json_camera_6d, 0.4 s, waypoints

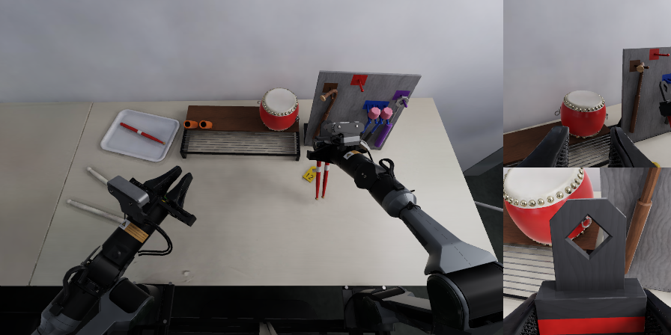R 212 -71 760, -22 -42 88, 97 -13 18, 56. L -147 17 559, 53 -74 42, 85 44 -30, 22. Camera 850, -2 -45 -89
{"right": {"position": [0.212, -0.071, 0.760], "rotation": [-0.036, -0.900, -0.435, 0.974, -0.129, 0.185], "gripper": 0.056}, "left": {"position": [-0.147, 0.017, 0.559], "rotation": [-0.041, -0.515, -0.856, 0.848, 0.436, -0.302], "gripper": 0.022}}

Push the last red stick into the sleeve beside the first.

{"right": {"position": [0.292, -0.148, 0.746], "rotation": [0.007, -0.690, -0.724, 0.999, 0.040, -0.028], "gripper": 0.014}, "left": {"position": [-0.149, 0.063, 0.559], "rotation": [0.065, -0.514, -0.855, 0.807, 0.532, -0.259], "gripper": 0.022}}
